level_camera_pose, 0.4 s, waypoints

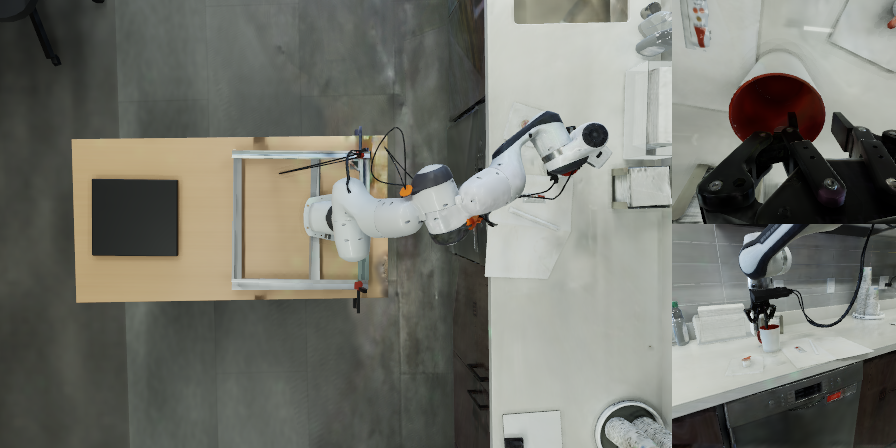R 749 1891 175, 17 98 -4, -10 5 99, 39. Camera 2008, 0 100 -3, 100 0 0
R687973294517598496490505599039

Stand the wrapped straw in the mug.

R685964252505600498522501597040
